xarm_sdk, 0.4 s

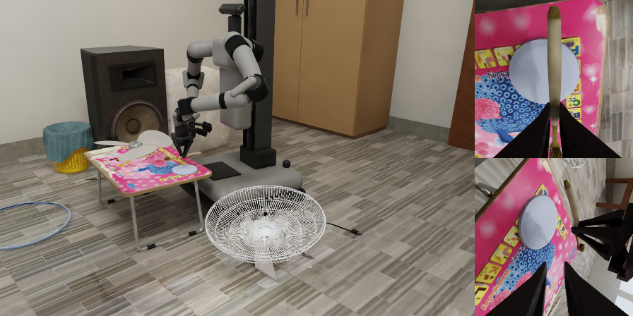R 303 36 392, 44 69 -58, 31 48 82, 19. L 357 130 369, -2 -1 -100, 5 100 -1, 9. Base. Camera 990 1697 968, -47 -81 -34, -87 50 0
right.set_servo_cartesian([302.5, 36.0, 391.9, 125.2, 0.0, 147.0])
right.set_gripper_position(181)
left.set_servo_cartesian([356.7, 129.6, 369.1, -179.5, -1.0, 177.3])
left.set_gripper_position(88)
base.move(0.0, 0.0, 0.0)

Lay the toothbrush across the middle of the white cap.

right.set_servo_cartesian([302.5, 35.9, 391.9, 125.3, 0.0, 147.0])
right.set_gripper_position(192)
left.set_servo_cartesian([348.0, 114.1, 339.0, -179.9, -1.1, 177.3])
left.set_gripper_position(0)
